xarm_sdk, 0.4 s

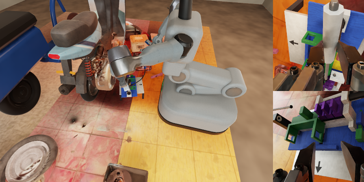R 303 -175 257, 44 71 -56, 48 -71 -52, 33. L 321 144 258, -10 -36 -93, 86 44 -26, 17. Camera 63 880 1126, 16 -63 -76, -97 -25 0
right.set_servo_cartesian([303.0, -175.2, 257.0, -136.7, -40.2, 2.7])
right.set_gripper_position(276)
left.set_servo_cartesian([321.3, 143.9, 258.1, -164.3, 15.4, 121.1])
left.set_gripper_position(141)

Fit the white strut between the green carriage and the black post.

right.set_servo_cartesian([303.1, -175.3, 257.0, -136.6, -40.2, 2.7])
right.set_gripper_position(279)
left.set_servo_cartesian([329.1, 126.0, 238.4, -164.4, 14.9, 117.6])
left.set_gripper_position(0)
